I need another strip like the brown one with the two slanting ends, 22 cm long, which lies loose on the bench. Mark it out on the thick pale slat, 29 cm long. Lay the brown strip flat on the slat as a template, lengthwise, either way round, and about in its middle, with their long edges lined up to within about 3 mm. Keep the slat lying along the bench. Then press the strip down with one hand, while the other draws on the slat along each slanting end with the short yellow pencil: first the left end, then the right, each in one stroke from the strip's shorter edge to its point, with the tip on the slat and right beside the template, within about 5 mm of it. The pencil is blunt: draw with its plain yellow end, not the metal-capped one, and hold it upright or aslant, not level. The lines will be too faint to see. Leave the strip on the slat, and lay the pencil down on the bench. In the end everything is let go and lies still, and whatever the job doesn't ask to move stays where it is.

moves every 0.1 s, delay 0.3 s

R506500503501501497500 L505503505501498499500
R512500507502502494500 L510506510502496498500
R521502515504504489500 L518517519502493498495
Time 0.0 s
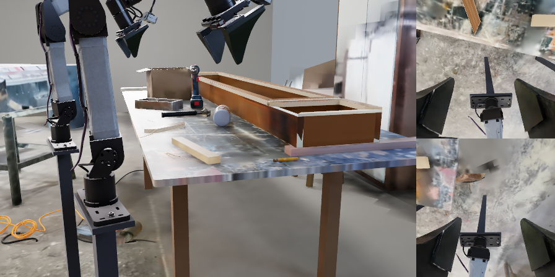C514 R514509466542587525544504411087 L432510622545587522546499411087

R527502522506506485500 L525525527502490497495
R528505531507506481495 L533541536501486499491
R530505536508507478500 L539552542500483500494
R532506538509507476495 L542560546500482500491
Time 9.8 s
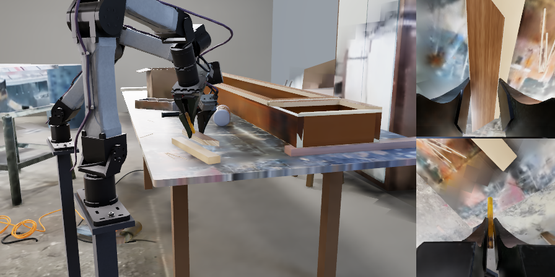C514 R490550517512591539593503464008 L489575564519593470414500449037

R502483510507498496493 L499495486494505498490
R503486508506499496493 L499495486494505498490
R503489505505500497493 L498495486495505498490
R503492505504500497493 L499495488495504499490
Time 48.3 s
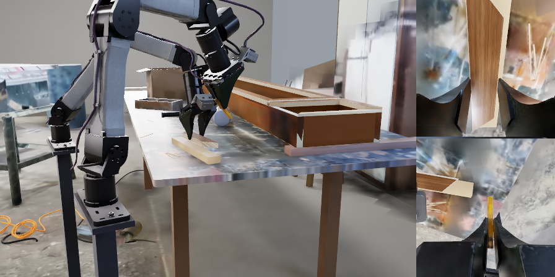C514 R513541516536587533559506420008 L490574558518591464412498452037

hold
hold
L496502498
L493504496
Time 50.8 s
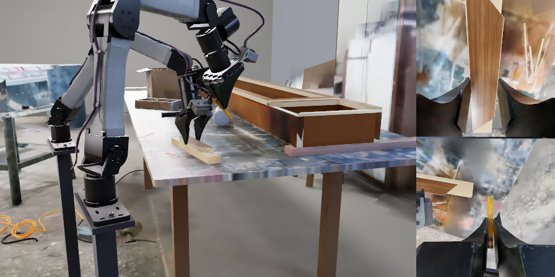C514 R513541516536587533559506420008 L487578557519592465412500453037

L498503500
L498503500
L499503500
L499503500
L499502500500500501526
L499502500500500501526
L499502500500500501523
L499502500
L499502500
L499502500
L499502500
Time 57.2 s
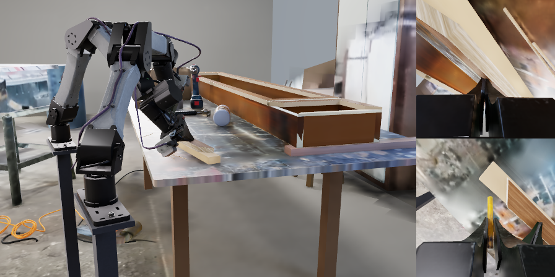C514 R469562578512589545593506464008 L488577558564573524423559524000

R509508491497502500493 L492514497499502506500
R508508492498502500493 L492514497499502506500
R508505494 L492513498500501506500
R507505494 L492513498500501506500
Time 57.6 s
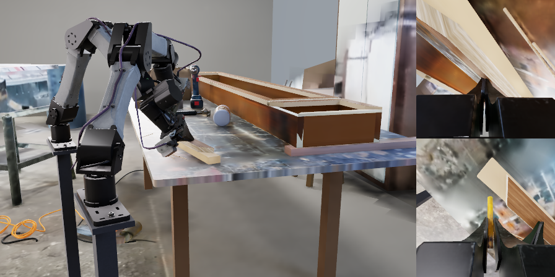C514 R469565576511590542593505463008 L488577558564573524423559524000

R508503495 L493512498499501506500
R508502496 L493512498499501506500
R507500498 L493512498499501506500
R505497500 L493512498499501505500
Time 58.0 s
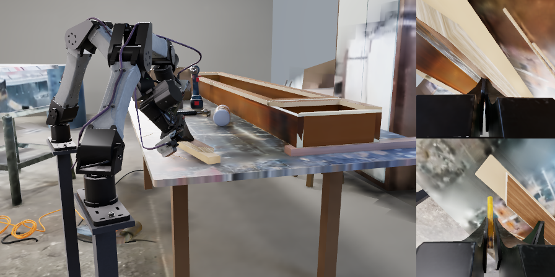C514 R470567575511591540593505463008 L488577558564573524423559524000

R502495502 L493512498499501505500
R500494503 L493512498499501505500
R500491504 L493512498499501505500
R500492503 L493512498499501505500
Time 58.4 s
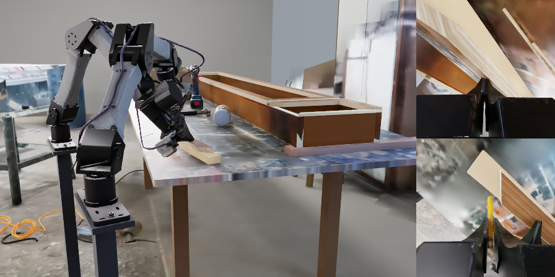C514 R471568573511592538592505461008 L488577558564573524423559524000

R500492502 L493512498499501505500
R500492501 L493512498499501505500
R500492501 L493512498499501505500
R500493501 L493512498499501505500
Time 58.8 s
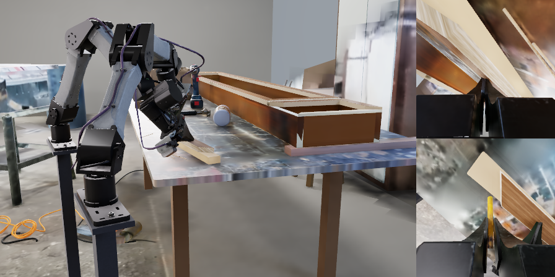C514 R471568574512591539592505462008 L488577558564573524423559524000

R500495501 L493512498499501505500
R500497500 L493512498499501505500
L493512498499501505500
L493512498499501505500
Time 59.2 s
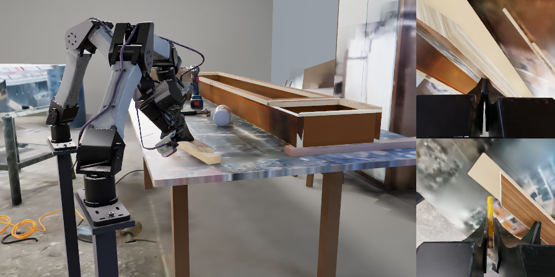C514 R471567574512591540592505462008 L488577558564573524423559524000

L493512498499501505500
L493512498499501505500
R503502499499501500493 L493512498499501505500
R505504497 L493512498499501505500
R508505496498502501493 L493512498499501505500
R511507495497502501493 L493512498499501505500
R509507495497502501493 L493512498499501505500
R506507496 L493512498499501505500
R502508496 L493512498499501505500
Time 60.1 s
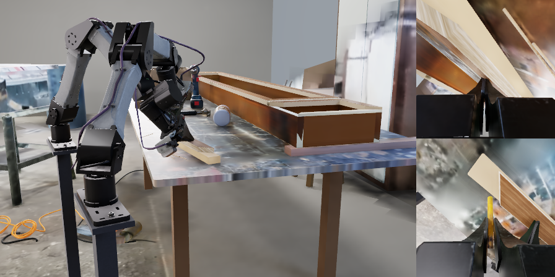C514 R473566574512591540592505461008 L488577558564573524423559524000

R500510497497500501493 L493512498499501505500
R500511496497500501493 L493512498499501505500
R500513496496500501493 L493512498499501505500
R500513496496500501493 L493512498499501505500
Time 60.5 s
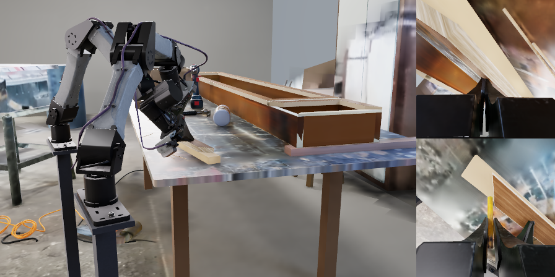C514 R474567574513591540592505460008 L488577558564573524423559524000

R500513496496501501493 L493512498499501505500
R500513496496501501493 L493512498499501505500
R500513496496501501493 L493512498499501505500
R500513496496501501493 L493512498499501505500
R500513496496501501493 L493512498499501505500
R500513496496501501493 L493512498499501505500
R500512496496501501493 L493512498499501505500
R500512497497501501493 L493512498499501505500
R500512496497500501493 L493512498499501505500
R500510497497500501493 L493512498499501505500
R500508497 L493512498499501505500
R500506497 L493512498499501505500
R500502498 L493512498499501505500
L493512498499501505500
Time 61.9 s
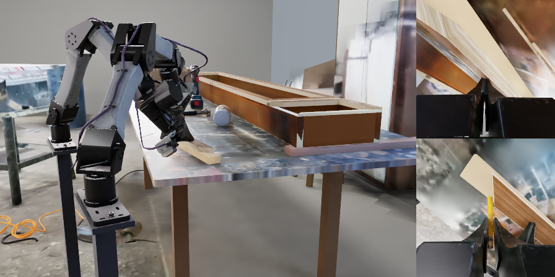C514 R474569573512592538592504460008 L488577558564573524423559524000

L493512498499501505500
L493512498499501505500
R500502499 L493512498499501505500
R500502499 L493512498499501505500
L493512498499501505500
R501502502 L493512498499501505500
R501502504 L493512498499501505500
R502502506501500500493 L493512498499501505500
R502502508 L493512498499501505500
R503502509 L493512498499501505500
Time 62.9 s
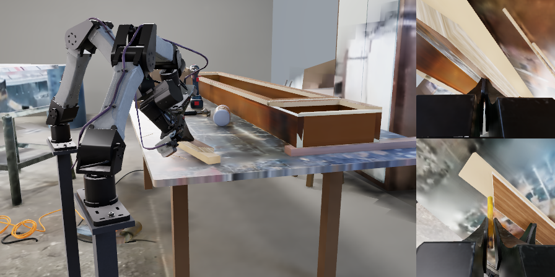C514 R474569573512592538592505460008 L488577558564573524423559524000

R503502511502500499493 L493512498499501505500
R503502511 L493512498499501505500
R502502511502500499493 L493512498499501505500
R502502512 L493512498499501505500
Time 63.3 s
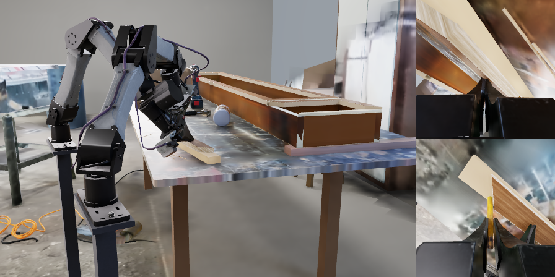C514 R475569574512592538591505460008 L488577558564573524423559524000

R502502511503500499493 L493512498499501505500
R502502512503500499493 L493512498499501505500
R503502512503500499493 L493512498499501505500
R503502514503500499493 L493512498499501505500
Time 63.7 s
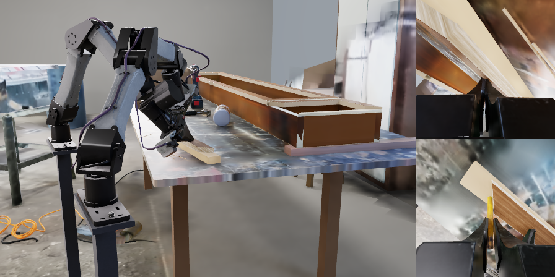C514 R475569576512591539591505460008 L488577558564573524423559524000

R504502514504500499493 L493512498499501505500
R503502514504500499493 L493512498499501505500
R503502513504500499493 L493512498499501505500
R503502515504500499493 L493512498499501505500
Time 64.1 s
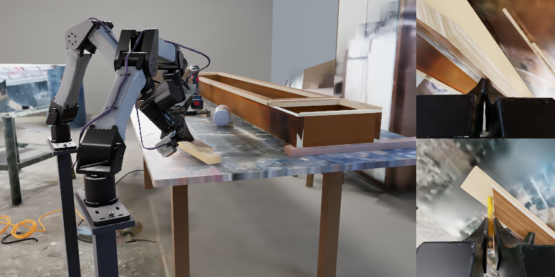C514 R476569578512591540591506460008 L488577558564573524423559524000

R504502517504500498493 L493512498499501505500
R504502517505500498493 L493512498499501505500
R504502515504500499493 L493512498499501505500
R503502513504500499493 L493512498499501505500
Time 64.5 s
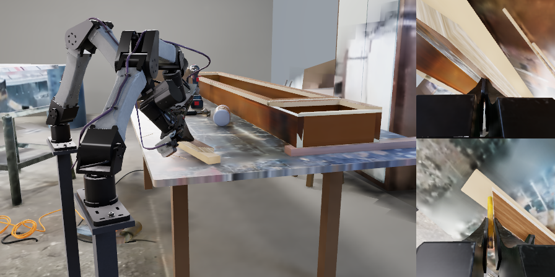C514 R476569580513590542591506460008 L488577558564573524423559524000

R503502513504500499493 L493512498499501505500
R502502510503500499493 L493512498499501505500
R501502510503500499493 L493512498499501505500
R501502510503500499493 L493512498499501505500
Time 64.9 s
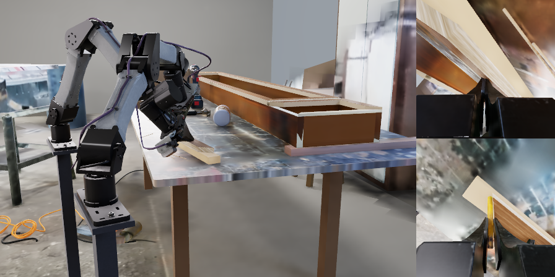C514 R477569581513590542591506460008 L488577558564573524423559524000

R502502510503500499493 L493512498499501505500
R501502509 L493512498499501505500
R501502508 L493512498499501505500
R501502506 L493512498499501505500
R500502504 L493512498499501505500
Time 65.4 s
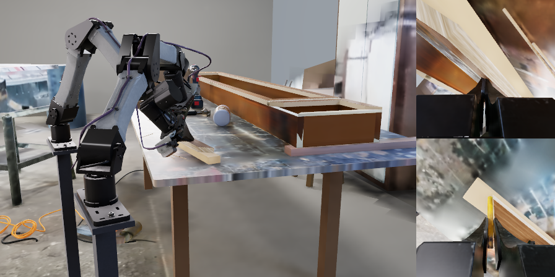C514 R477569582513589543591506460008 L488577558564573524423559524000

L493512498499501505500
L493512498499501505500
L493512498499501505500
R499502499 L493512498499501505500
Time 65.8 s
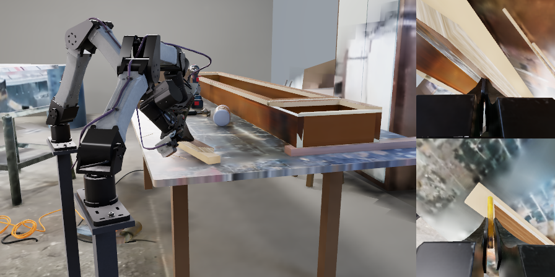C514 R477569583513588545591507460008 L488577558564573524423559524000

R499502499 L493512498499501505500
R499502498 L493512498499501505500
R499501498 L493512498499501505500
R499501498 L493512498499501505500
R499502498 L493512498499501505500
R500502498 L493512498499501505500
R499498498 L493512498499501505500
R498495497 L493512498499501505500
R497489496501500499493 L493512498499501505500
R497483495 L493512498499501505500
R497474495503500499493 L493512498499501505500
R497466494504500498493 L493512498499501505500
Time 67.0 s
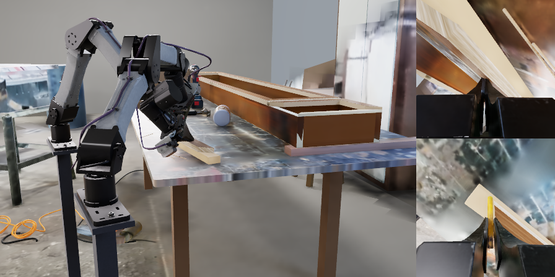C514 R478570584513588546591507460008 L488577558563573524423559524000

R499454492507504502493 L493512498499501505500
R500442490510508505493 L493512498499501505500
R517445478509521512493 L493512498499501505500
R532448467508531518493 L493511498499501505500
